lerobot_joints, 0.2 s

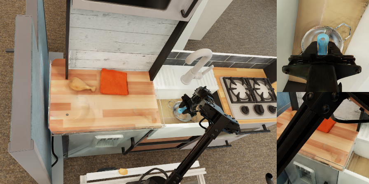R joints -35 44 -2 0 47 36, 327 -230 95, 2 -1 -100, 95 32 1, 21. Camera -12 250 876, 44 -30 -84, -10 -95 29
{"j1.pos": -35.4, "j2.pos": 43.9, "j3.pos": -2.3, "j4.pos": 0.4, "j5.pos": 47.3, "j6.pos": 35.9, "grip.pos": 42}

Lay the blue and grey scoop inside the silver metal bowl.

{"j1.pos": -35.2, "j2.pos": 45.4, "j3.pos": -3.1, "j4.pos": 0.1, "j5.pos": 46.7, "j6.pos": 36.1, "grip.pos": 13}
